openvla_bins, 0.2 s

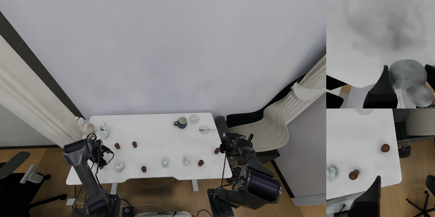R 422 270 846, 13 41 90, 99 4 -16, 80. L -465 408 950, -16 83 54, 87 38 -32, 62. Camera 1057, 1 -63 -78

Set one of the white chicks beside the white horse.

128 128 128 128 128 128 204 128 129 128 128 128 127 55
